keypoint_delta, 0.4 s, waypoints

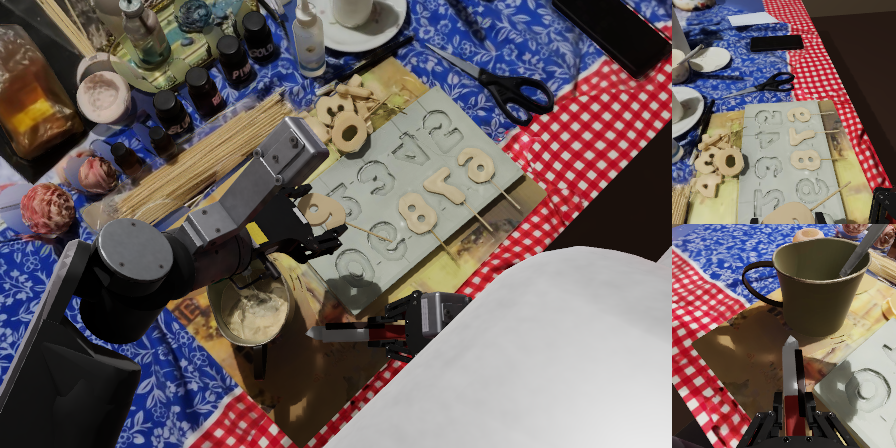R 54 804 101, -84 54 1, 1 0 100, 20. L -20 685 219, 56 70 44, 61 1 -79, 55. Camera 845, 0 96 29, 100 0 0

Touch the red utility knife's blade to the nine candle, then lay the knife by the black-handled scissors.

R556426648511501468498501441 L500500500493500509507500491
